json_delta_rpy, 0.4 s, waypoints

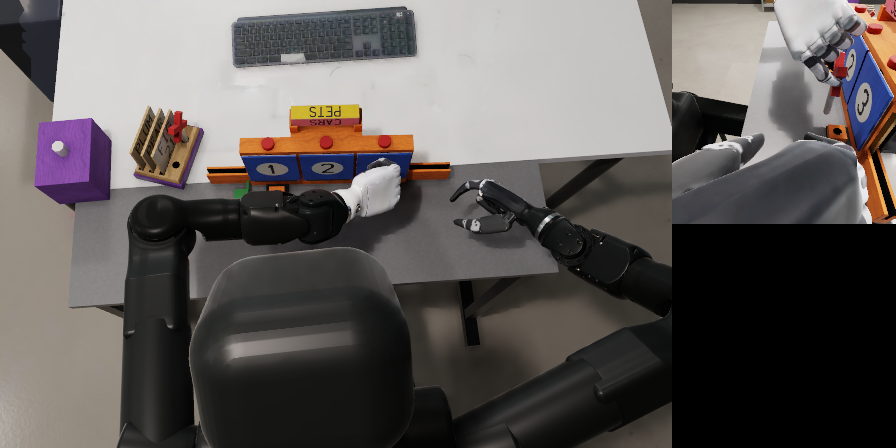R 389 -238 167, -7 89 -45, 100 8 0, 34, tips -22 88 168, -23 141 175, -27 102 120, -46 104 116, -64 103 111. L 458 -98 139, 63 3 -78, 3 -100 -1, 27, tips -6 92 164, -5 140 175, 7 100 122, 26 105 118, 44 108 116. Camera 55 -34 1146, 31 1 -95, -2 -100 -2

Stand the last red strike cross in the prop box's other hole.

{"right": {"position": {"x": 0.7, "y": 1.1, "z": 1.8}, "rotation": {"roll": -0.2, "pitch": 0.1, "yaw": -0.1}, "grip": 0.41, "thumb": {"thumb_x": 0.0, "thumb_y": 0.7, "thumb_z": -0.2}, "index": {"index_x": 0.1, "index_y": -0.8, "index_z": -0.1}, "ring": {"ring_x": 0.0, "ring_y": 0.0, "ring_z": -0.1}, "little": {"little_x": 0.0, "little_y": 0.0, "little_z": -0.1}}, "left": {"position": {"x": -9.1, "y": 153.3, "z": 10.0}, "rotation": {"roll": -0.6, "pitch": -0.2, "yaw": 18.3}, "grip": 0.01, "thumb": {"thumb_x": -0.1, "thumb_y": -0.8, "thumb_z": 0.2}, "index": {"index_x": 0.0, "index_y": 0.1, "index_z": 0.0}, "middle": {"middle_x": 0.0, "middle_y": 0.0, "middle_z": -0.1}}}
